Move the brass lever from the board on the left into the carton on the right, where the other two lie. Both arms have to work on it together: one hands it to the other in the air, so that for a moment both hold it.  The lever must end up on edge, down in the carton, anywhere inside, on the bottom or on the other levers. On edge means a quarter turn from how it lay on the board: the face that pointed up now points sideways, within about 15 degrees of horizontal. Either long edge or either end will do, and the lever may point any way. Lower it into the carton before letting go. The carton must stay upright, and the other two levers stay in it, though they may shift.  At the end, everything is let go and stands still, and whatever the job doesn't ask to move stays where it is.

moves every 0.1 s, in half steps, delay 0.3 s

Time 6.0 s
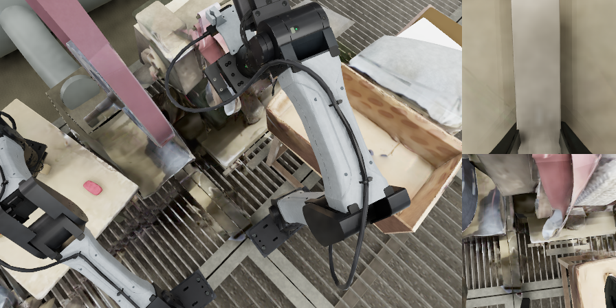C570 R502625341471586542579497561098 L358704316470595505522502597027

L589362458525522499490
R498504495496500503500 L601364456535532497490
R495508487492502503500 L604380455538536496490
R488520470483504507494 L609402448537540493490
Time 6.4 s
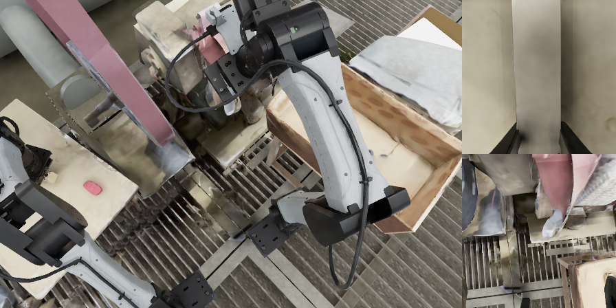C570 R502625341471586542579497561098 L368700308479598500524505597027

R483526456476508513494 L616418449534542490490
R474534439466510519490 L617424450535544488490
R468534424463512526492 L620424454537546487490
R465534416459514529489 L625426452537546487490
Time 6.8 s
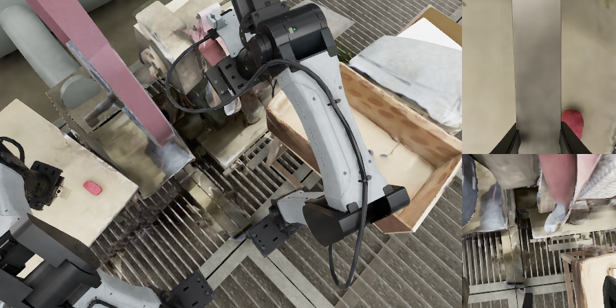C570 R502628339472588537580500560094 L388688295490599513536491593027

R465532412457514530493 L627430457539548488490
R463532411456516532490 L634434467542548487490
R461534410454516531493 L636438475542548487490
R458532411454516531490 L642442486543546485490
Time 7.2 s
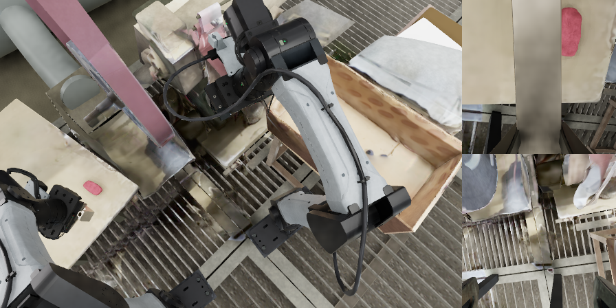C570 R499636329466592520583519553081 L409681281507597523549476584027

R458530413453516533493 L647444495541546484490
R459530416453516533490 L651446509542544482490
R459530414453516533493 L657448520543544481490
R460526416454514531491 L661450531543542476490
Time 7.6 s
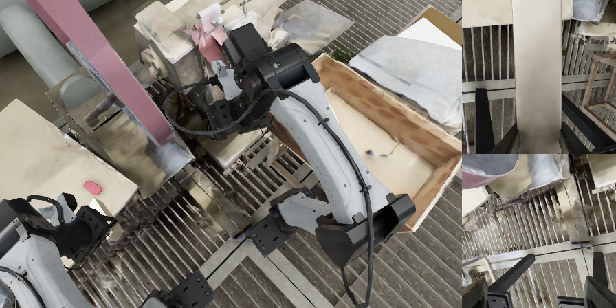C570 R495645316457590501583539539068 L432675272525592531559461570027

R463522420455514529494 L664450537540538473490
R468514433461512526493 L654452539533532469490
R473508440465510521500 L640452541529524467490
R477500456473508518500 L609458532521516470490
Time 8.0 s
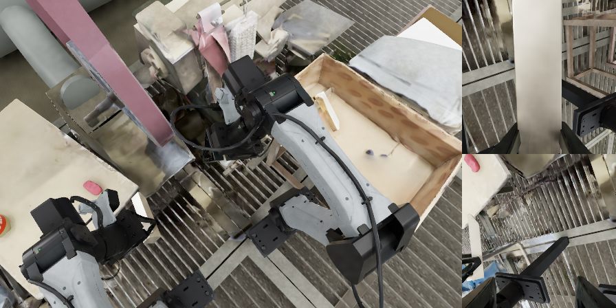C570 R490653304446583485579556522056 L456670272540585534570447548027

R482496464478506514500 L586462519516510472490
R486492478486504511500 L554468513512504479490
R490490484491502509500 L533470509512502484490
R492488489497500507500 L522472509512504488490
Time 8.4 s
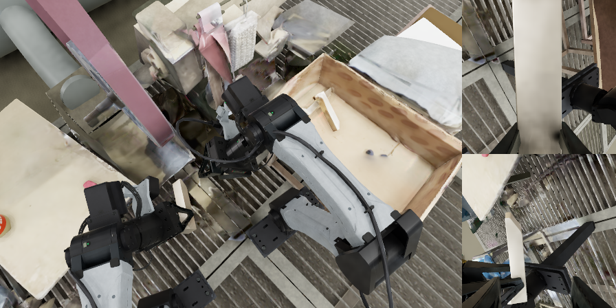C570 R487657296438575476576565509050 L475667277553577535571437532027

R494488490498498508500 L520474510516506490490
R493488492499498506500 L520474510518506491490
R493488492499498506500 L520474510518508491490
R495490493 L519476507513506491490
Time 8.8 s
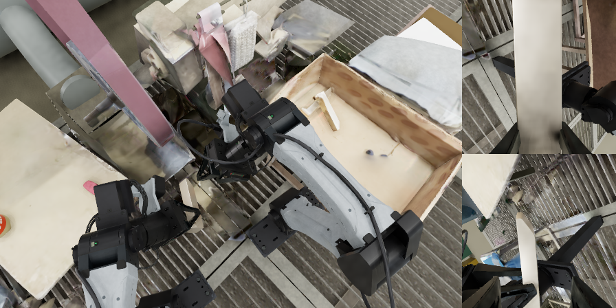C570 R487657295437573474575566504050 L478666277556576534568435534027

R495492496 L513484504508506493490
R498496499 L507490503506504496490
L503494504
L501496503
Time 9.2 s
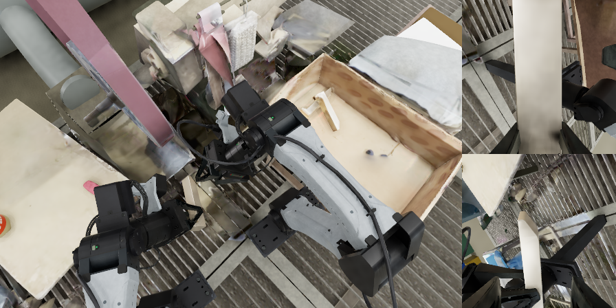C570 R486656294436572473573568504050 L480664278559572537566431529027

hold
hold
hold
R491506496
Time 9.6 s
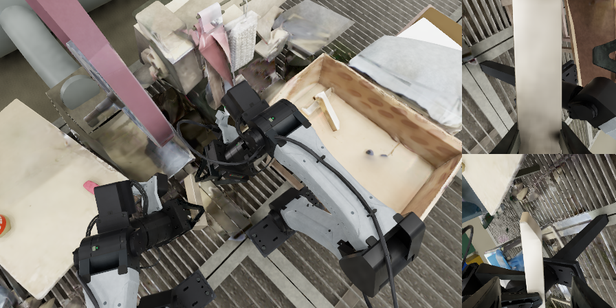C570 R486656294435571473573568504050 L481663278560570537565429527027

R483512490502498501500
R471528477
R466544470498500495500
R471550473496504489500
R480550482494508486500
R487540494495512487500
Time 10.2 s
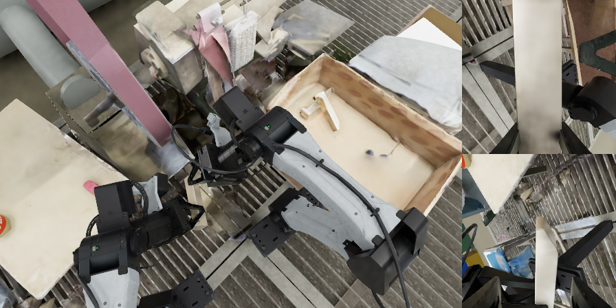C570 R481657292433569473569572511050 L481663278560570537566429527027

R494534499496510489500
R499526502498508490484
R503520504500506491484
R505516504499506493492
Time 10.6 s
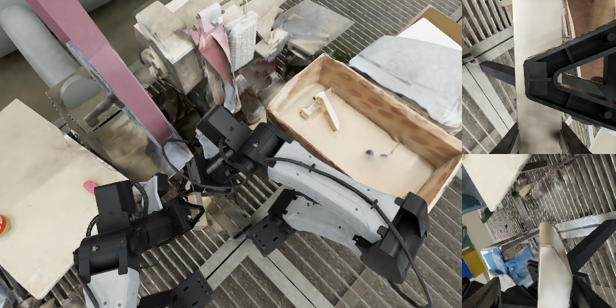C570 R476662288434569471570571510050 L481663278560570537566429527027

R503512504501504494500
R503512504501504494500
R503512504501502494500
R503510504502502496465
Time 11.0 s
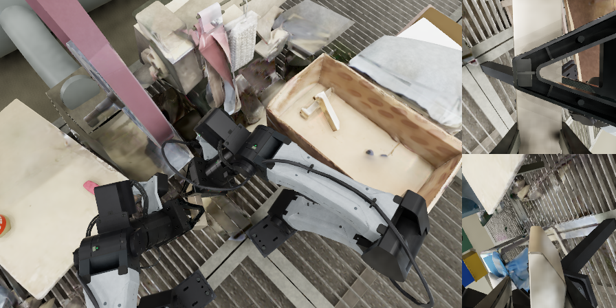C570 R475664288435570472571570508035 L481663278560570538566430527027

R503508504502502496465
R498498499499500502481
R498498499499500502481
R498498499499500502481
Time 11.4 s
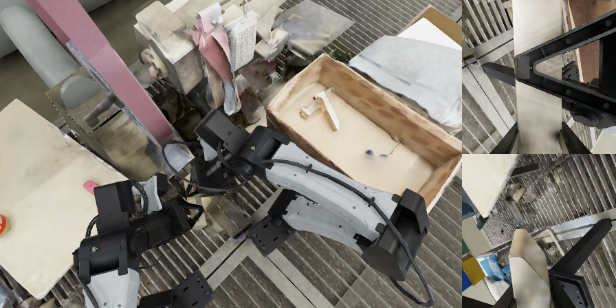C570 R476666288436572473573567507019 L481663278559571538566430527027

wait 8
L503498499499500497523
L503498499499500497523
L503498499499500497519
R496490498 L496506498
R497490496 L492510498497498505500
R497490496 L492510498497498505500
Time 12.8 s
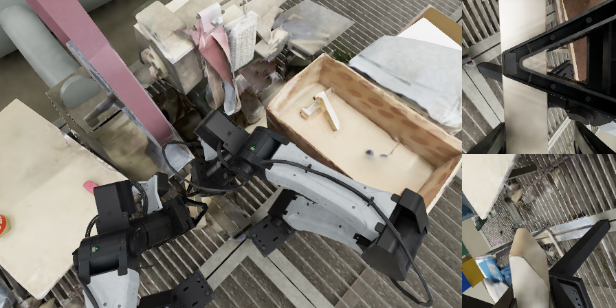C570 R476667289437573474574567507019 L482662278562569538565428525048

R497490496 L477492489497498505500
R497490496 L463474480497498505500
R510488511501498503490 L445450476
R523486527504496500490 L437438474506502505500
R554478559520490496490 L447446481509506504500
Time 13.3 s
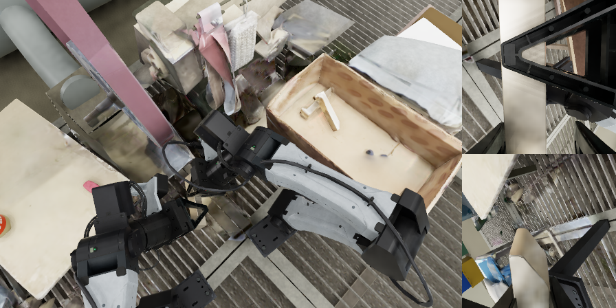C570 R476666288437573474574567507019 L481661276562570537564428527049

R569466587537482498490 L460462490513510504500
R589460605552472498490 L479482497512510503500
R603464609561464494490 L491494500508508502500
R620474606563460488490 L497498501504504500500
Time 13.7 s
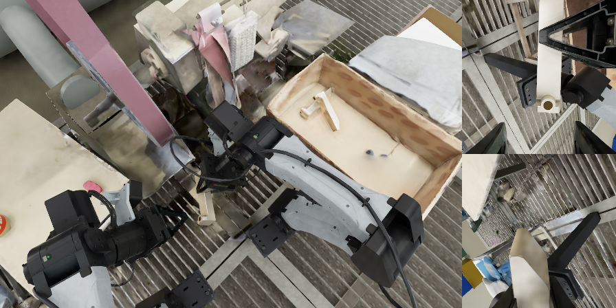C570 R484666292441576473579562503019 L472651271560571537564430532049

R631480601564458482490
R645486586559458475490
R654488572552458470490
R664492555543458465490
